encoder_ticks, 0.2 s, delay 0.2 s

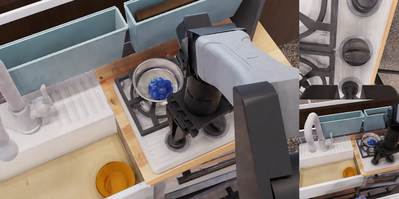R joints -16 100 60 -51 -1 69, 275 -36 27, -1 1 -100, -100 -7 1, 6. Camera 35 139 725, 42 -21 -88, -45 -89 0
1861,3182,2733,1466,2041,2837,6

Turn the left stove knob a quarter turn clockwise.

1855,3168,2756,1426,2048,2832,27
